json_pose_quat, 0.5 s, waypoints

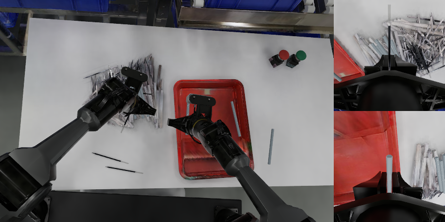R 305 -142 92, 33 10 -94, 1 99 11, 8. L 338 40 96, 15 -13 -98, 29 95 -9, 3. Camera 149 23 863, 23 -12 -97, 7 -99 14
{"right": {"position": [0.305, -0.142, 0.092], "rotation": [0.165, 0.014, 0.985, 0.051], "gripper": 0.008}, "left": {"position": [0.338, 0.040, 0.096], "rotation": [0.085, 0.142, 0.985, -0.056], "gripper": 0.003}}

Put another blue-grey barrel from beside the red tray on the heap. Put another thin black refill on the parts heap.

{"right": {"position": [0.338, -0.013, 0.100], "rotation": [0.191, -0.086, 0.975, 0.079], "gripper": 0.000}, "left": {"position": [0.430, 0.101, 0.076], "rotation": [0.124, -0.095, 0.986, -0.053], "gripper": 0.000}}
